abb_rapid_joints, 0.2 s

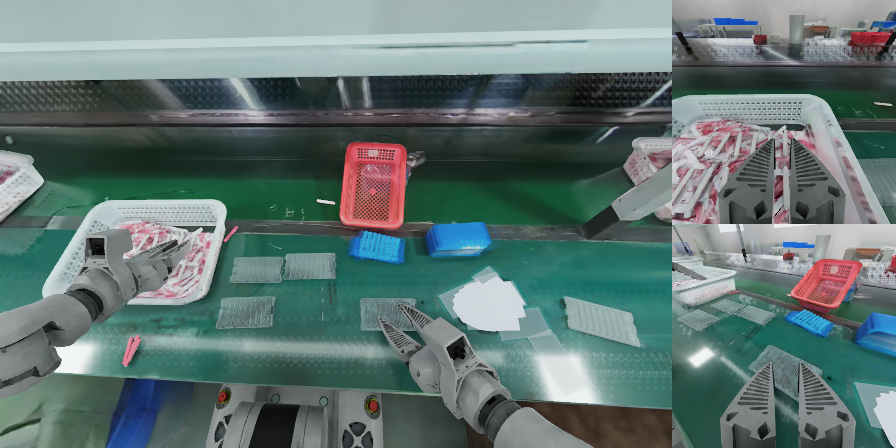R joints -99 -34 16 -125 15 -44 36, 468 -258 20, 64 41 -65, 54 -84 0, 45. L joints 70 27 5 -120 -56 61 39, 606 249 58, 76 1 -65, 2 -100 0, 27. Camera 332 -165 611, 53 6 -85, 5 -100 -4
T_ROB_R: MoveAbsJ [-98.6,-33.9,16.2,-124.8,14.8,-44.0,36.3], vmax, fine, tool0;
T_ROB_R: g_MoveTo 44.7;
T_ROB_L: MoveAbsJ [70.4,26.8,4.9,-120.2,-56.3,60.5,38.9], vmax, fine, tool0;
T_ROB_L: g_MoveTo 26.6;

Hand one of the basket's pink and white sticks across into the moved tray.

T_ROB_R: MoveAbsJ [-101.1,-34.4,19.8,-123.1,15.4,-42.1,38.4], vmax, fine, tool0;
T_ROB_R: g_MoveTo 45.1;
T_ROB_L: g_MoveTo 26.5;
